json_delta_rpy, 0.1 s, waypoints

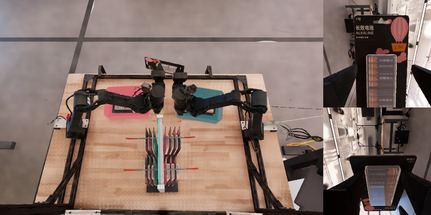R 244 -65 239, 100 4 -1, -1 0 -100, 50. L 252 21 241, 100 -4 -1, 1 0 100, 79. Camera -312 -7 1026, 42 2 -91, 1 -100 -1

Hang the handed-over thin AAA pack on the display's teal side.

{"right": {"position": {"x": -0.5, "y": 0.4, "z": -0.2}, "rotation": {"roll": -0.5, "pitch": 0.4, "yaw": 0.3}, "grip": 0.10}, "left": {"position": {"x": 7.7, "y": -1.6, "z": -0.7}, "rotation": {"roll": 0.3, "pitch": 0.0, "yaw": 0.2}, "grip": 1.00}}
